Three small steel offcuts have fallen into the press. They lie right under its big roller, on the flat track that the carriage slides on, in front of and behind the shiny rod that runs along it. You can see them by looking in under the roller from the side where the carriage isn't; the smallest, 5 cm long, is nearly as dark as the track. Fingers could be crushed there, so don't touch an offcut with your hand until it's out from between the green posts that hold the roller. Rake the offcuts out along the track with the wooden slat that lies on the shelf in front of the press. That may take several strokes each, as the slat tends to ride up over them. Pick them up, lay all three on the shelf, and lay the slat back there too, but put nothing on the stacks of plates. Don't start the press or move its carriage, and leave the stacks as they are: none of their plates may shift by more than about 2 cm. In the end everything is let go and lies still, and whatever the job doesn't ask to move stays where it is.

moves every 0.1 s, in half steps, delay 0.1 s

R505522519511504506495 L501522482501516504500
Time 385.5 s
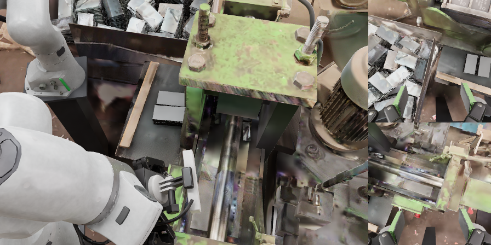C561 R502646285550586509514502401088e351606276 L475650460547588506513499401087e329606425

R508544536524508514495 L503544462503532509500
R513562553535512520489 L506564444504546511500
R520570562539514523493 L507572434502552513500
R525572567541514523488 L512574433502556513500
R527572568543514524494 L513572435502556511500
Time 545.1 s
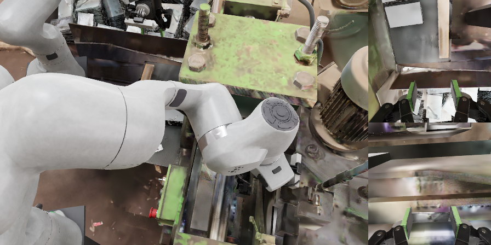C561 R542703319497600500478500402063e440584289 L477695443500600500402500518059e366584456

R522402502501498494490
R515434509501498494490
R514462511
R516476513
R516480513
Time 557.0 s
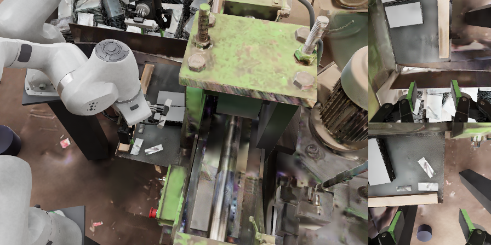C561 R466712362500600500479500402088e389583299 L477695443500600500402500518059e366584456

R501496504
hold
R503498496
R501498496
R501498496
R501498496
R501498496
R501498496
R501498496
R503498496
R503498496
R503498496
R503498496
R501498496
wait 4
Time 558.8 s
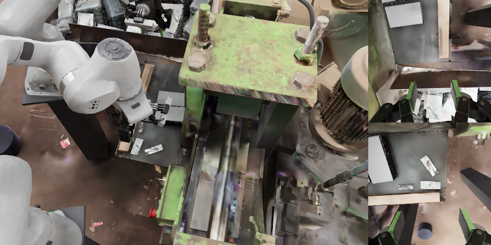C561 R466712363499600500479500402088e390583299 L477695443500600500402500518059e366584456

hold
hold
hold
hold
hold
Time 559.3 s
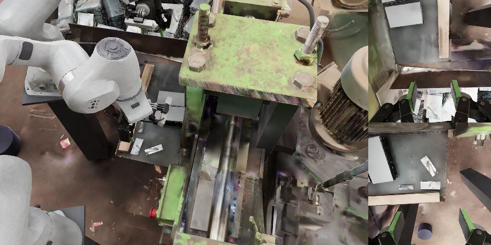C561 R466712363500600500479500402088e389583299 L477695443500600500402500518059e366584456

done
